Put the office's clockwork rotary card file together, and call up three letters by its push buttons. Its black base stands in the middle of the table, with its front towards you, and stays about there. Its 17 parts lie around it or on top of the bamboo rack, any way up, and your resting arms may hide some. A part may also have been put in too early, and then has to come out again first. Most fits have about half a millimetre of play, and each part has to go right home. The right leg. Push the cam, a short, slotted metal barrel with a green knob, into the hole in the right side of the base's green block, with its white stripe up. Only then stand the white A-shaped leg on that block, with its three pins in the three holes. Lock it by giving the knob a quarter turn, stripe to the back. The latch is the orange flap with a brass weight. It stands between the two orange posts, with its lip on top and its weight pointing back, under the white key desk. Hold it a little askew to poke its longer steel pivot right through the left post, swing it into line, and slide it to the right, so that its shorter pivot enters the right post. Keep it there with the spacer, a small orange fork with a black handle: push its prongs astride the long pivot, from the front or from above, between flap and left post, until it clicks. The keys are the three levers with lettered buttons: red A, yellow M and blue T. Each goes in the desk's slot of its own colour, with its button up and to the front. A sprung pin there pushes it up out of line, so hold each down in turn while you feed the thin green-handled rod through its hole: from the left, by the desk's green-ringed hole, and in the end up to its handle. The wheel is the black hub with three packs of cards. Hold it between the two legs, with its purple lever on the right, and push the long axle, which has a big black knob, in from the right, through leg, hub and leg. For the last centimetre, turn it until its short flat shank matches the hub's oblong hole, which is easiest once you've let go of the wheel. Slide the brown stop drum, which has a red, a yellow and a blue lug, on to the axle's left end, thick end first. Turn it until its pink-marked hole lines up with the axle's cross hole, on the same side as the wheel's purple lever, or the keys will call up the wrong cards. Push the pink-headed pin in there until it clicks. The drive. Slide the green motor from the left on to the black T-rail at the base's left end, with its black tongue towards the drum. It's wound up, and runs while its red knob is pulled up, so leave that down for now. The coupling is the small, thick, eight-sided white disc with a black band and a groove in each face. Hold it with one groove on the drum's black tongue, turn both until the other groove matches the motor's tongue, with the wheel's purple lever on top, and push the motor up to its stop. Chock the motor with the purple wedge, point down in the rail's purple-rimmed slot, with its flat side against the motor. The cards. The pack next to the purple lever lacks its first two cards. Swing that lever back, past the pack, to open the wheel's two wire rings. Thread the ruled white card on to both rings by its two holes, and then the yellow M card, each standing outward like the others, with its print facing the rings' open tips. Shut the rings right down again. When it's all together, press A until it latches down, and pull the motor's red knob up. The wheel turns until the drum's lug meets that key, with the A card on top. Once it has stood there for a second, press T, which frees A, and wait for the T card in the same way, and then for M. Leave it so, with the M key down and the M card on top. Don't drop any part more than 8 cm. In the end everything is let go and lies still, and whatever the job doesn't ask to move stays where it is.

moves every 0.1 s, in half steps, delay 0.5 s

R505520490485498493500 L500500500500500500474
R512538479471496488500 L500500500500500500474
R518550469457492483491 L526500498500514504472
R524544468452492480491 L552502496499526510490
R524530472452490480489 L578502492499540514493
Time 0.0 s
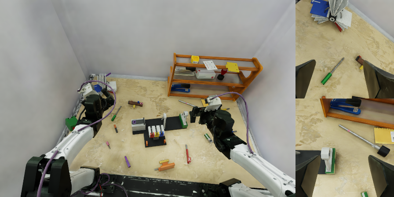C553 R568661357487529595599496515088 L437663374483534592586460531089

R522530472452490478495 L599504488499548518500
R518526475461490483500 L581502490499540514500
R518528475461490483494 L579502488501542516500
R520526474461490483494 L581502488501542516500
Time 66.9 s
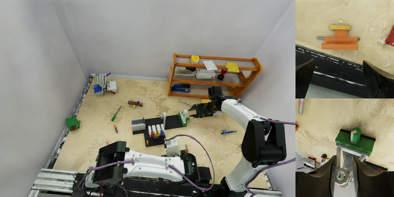C553 R566688368477592531514534407028 L526685290488587548597500523088

R499532486481494493500
R499530482482494495500
R500528478484494495500
R502526472484494495500
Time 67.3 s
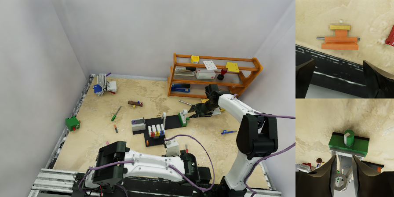C553 R566690366478595520515523404028 L526685290488587548597500523088

R502524472484496495500
R502524472486496495500
R502524474486496495500
R502524476488496497500
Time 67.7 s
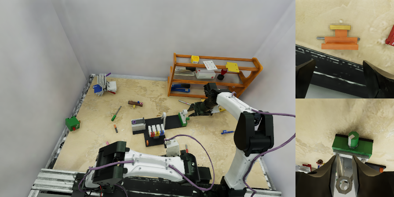C553 R565691369478596518515522404028 L526685290488587548597500523088

R502518480490496497500
R501510486494498498500
R501504492
hold
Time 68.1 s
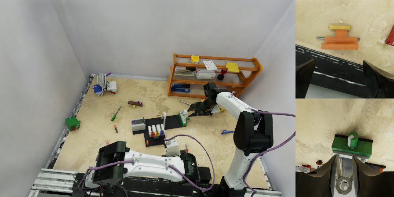C553 R565691368479596516516520403028 L526685290488587548597500523088

hold
hold
R498512502
R496524506502500500500
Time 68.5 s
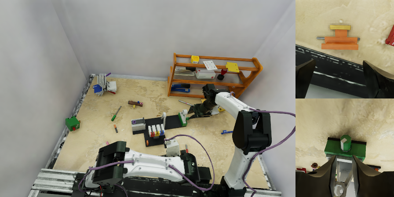C553 R565693366480597511518515403028 L526685290488587548597500523088

R496534506
R494540504
R496534504
R496526506
R497522508
R496522506
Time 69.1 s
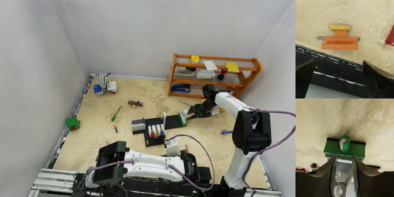C553 R565694366480597511518515403028 L526685290488587548597500523088

R496526504
R496528502
R496524502498502500500
R498518502
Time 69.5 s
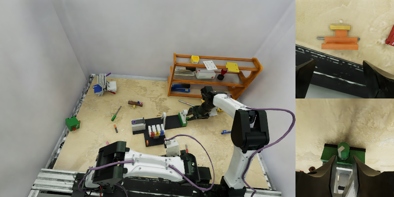C553 R565698366480597511519515403028 L526685290488587548597500523088

R498514502
R498506504
R498504504
R498504504
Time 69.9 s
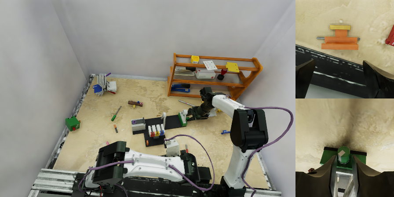C553 R564701366480597511519515403028 L526685290488587548597500523088

R498504504
R500504504
R500504502
R500504500
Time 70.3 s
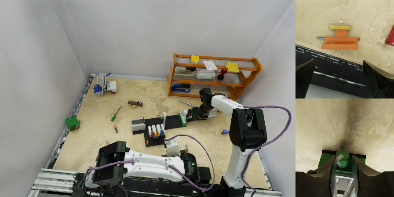C553 R564702365480597510519514403028 L526685290488587548597500523088

R500504498
R500504498
hold
hold
hold
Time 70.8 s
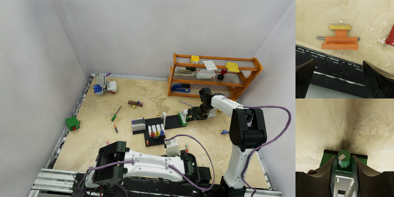C553 R564702366480597511519515403028 L526685290488587548597500523088

hold
R500498500500500500479
R500500500500500500479
R500500500500500500485
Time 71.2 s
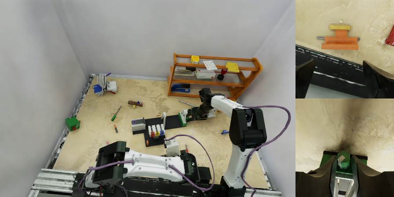C553 R564703366480597511518514403028 L526685290488587548597500523088

R500500498500500500488
R500500498500500500488
R500500498500500500488
hold
hold
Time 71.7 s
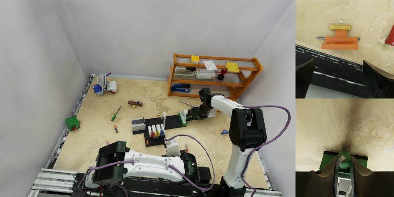C553 R564703366480597511518514403020 L526685290488587548597500523088

R501500486486500497490
R502500478476500496490
R502500476469500494490
R502500476463500493490
R502498476459500491490
R502496474455500491490
R502494474455500491490
R502496480463500493490
R501496486469500492490
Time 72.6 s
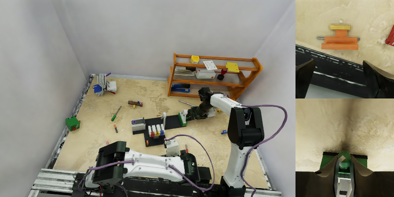C553 R564703366481598505518508402020 L526685290488587548597500523088

R500498494477500494490
R500498498481500493490
R500498498488500495490
R500498498492502497490
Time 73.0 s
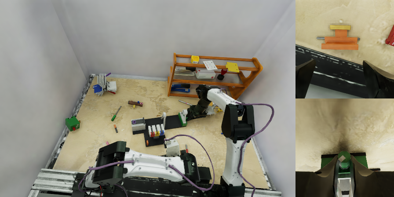C553 R564703366483598488518492402020 L526685290488587548597500523088

R498500498494502498490
hold
hold
hold
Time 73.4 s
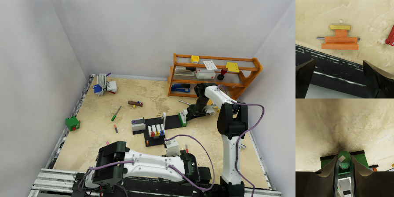C553 R564703366485597479519481404020 L526685290488587548597500523088

hold
hold
hold
hold
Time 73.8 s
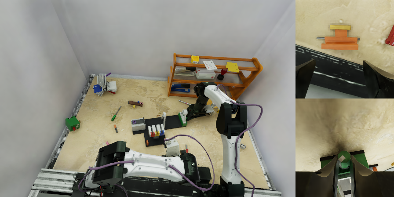C553 R564703366485596477518480404020 L526685290488587548597500523088

hold
R500500500502498500490
R500502500504498502490
R500502500504498502514
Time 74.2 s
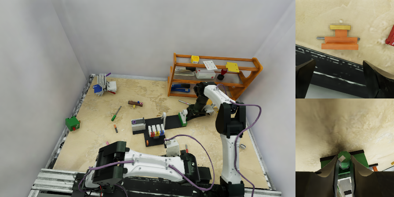C553 R564703365486596476518478404020 L526685290488587548597500523088

R500502500504498502513
R500502500504498502511
R502494502
R506490504
R506488504
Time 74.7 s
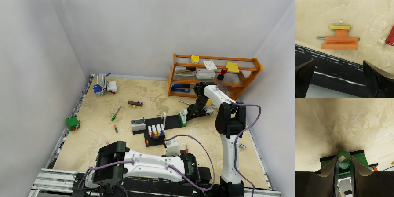C553 R564703365486596475517478404020 L526685290488587548597500523088

R508472499500500502500
R508454497498500502500
R508440501
R511428509
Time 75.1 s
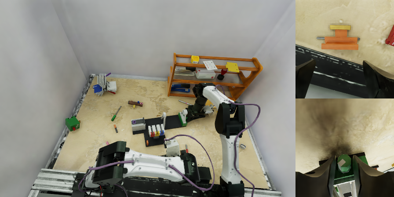C553 R563705365486596476518478404031 L526685290488587548597500523088

R509432535512500503500
R508442554520500504500
R507462544516500503500
R506478522525500506500
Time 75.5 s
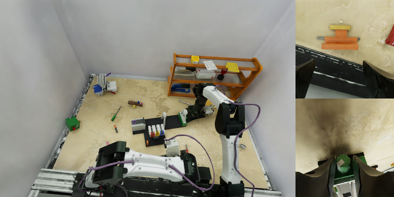C553 R563703365486596475519477404031 L526685290488587548597500523088

R508492495529500508500
R509494485541500509500
R507470510561502511500
R503462536573502514500
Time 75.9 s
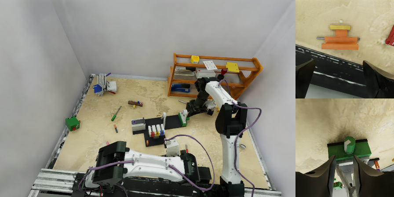C553 R564694371485597483519486403031 L526685290488587548597500523088

R499468542575500514500
R499480542573500514500
R499484540571500515500
R499480540573498514500
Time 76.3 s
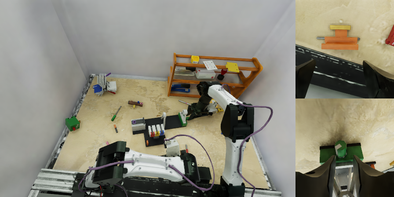C553 R565696364485598488519491402031 L526685290488587548597500523088

R500470546575498514500
R497470542565498511500
R497472540551498510500
R497474536539498507500
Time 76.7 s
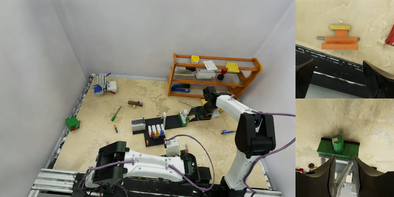C553 R566695361480597515518519403031 L526685290488587548597500523088

R500478530531498506500
R502482520525498506500
R501482514523498506500
R501484512523498506500
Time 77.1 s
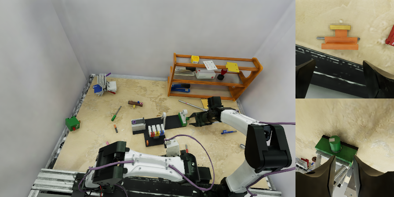C553 R566696360476589538516542411031 L526685290488587548597500523088

R499482514518498505500
R500480520516498503500
R500476526516498503500
R500476524514498503500
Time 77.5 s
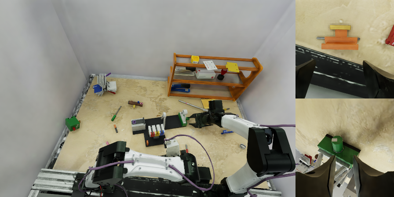C553 R566697360475585546515551415031 L526685290488587548597500523088

R500478522514498503500
R500478520512498503500
R499480518512498503500
R499486512508498501500
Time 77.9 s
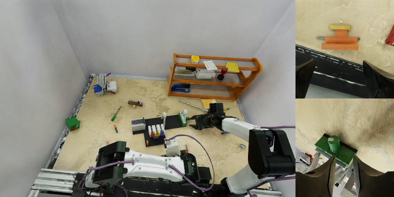C553 R566697359474584548515553416031 L526685290488587548597500523088

R499492508
R498498504
hold
hold
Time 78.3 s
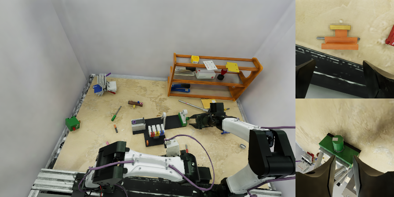C553 R566696360473582551515555418031 L526685290488587548597500523088

hold
R497508510
R493516519502502500500
R490524523
